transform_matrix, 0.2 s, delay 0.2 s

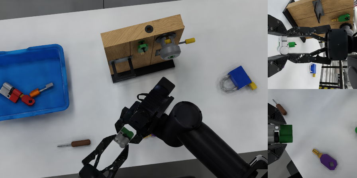R 325 51 106, -24 34 -91, -71 -70 -7, 44. L 299 75 123, 70 -67 -25, -71 -70 -9, 44. Camera 233 38 1178, 22 -2 -98, -11 -99 0
right matrix: 0.661 -0.711 -0.238 0.325 -0.631 -0.699 0.337 0.051 -0.406 -0.073 -0.911 0.106; gripper: 0.044
left matrix: 0.112 -0.708 0.697 0.299 -0.237 -0.700 -0.673 0.075 0.965 -0.090 -0.246 0.123; gripper: 0.044

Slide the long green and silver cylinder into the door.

right matrix: 0.663 -0.710 -0.238 0.325 -0.628 -0.700 0.341 0.053 -0.408 -0.076 -0.910 0.107; gripper: 0.062
left matrix: 0.108 -0.709 0.697 0.300 -0.229 -0.700 -0.676 0.073 0.967 -0.087 -0.238 0.126; gripper: 0.000
